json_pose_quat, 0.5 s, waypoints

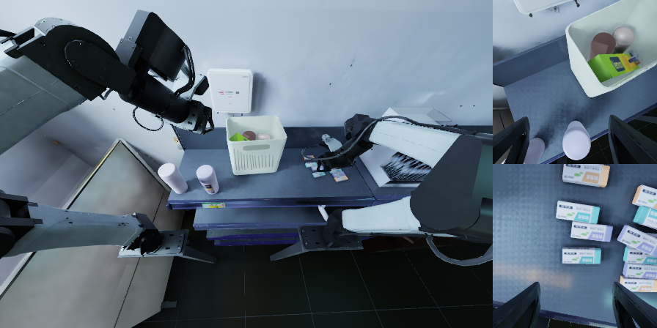R 251 -358 81, 20 5 -98, 22 -98 0, 68. L 255 122 307, 56 -25 -79, -41 -91 0, 71. Camera -83 3 553, 61 -3 -79, -3 -100 2
{"right": {"position": [0.251, -0.358, 0.081], "rotation": [0.013, -0.989, -0.109, -0.101], "gripper": 0.068}, "left": {"position": [0.255, 0.122, 0.307], "rotation": [0.068, 0.925, -0.197, 0.319], "gripper": 0.071}}

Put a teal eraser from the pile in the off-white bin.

{"right": {"position": [0.262, -0.364, 0.014], "rotation": [0.013, -0.989, -0.105, -0.100]}, "left": {"position": [0.256, 0.122, 0.307], "rotation": [0.068, 0.925, -0.197, 0.318]}}
